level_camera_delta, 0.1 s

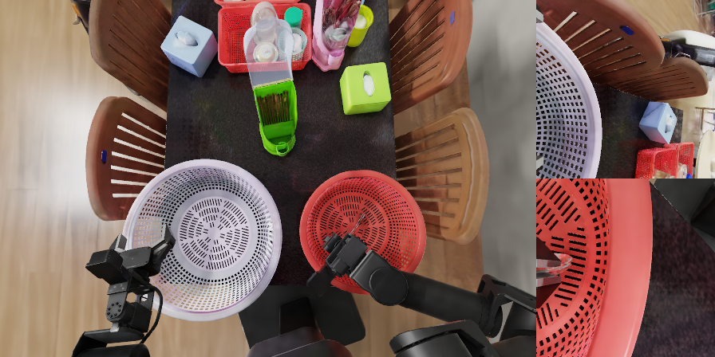R 160 886 -107, 2 100 2, -77 0 64, 9. L -337 680 -44, -16 59 79, 98 -1 21, 107. Camera 937, -5 99 11, 100 5 0

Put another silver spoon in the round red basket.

R499504499500500499528
